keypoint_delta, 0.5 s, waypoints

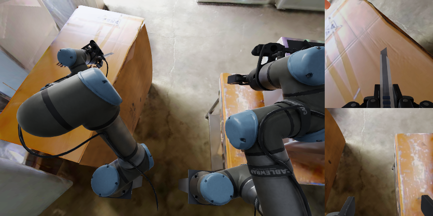R 315 531 346, 5 88 46, 100 -1 -8, 88. L -363 790 685, 14 75 65, 57 48 -67, 20. Camera 1052, 1 91 41, 100 -2 0

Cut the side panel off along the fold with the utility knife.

L630464667419505497461519475
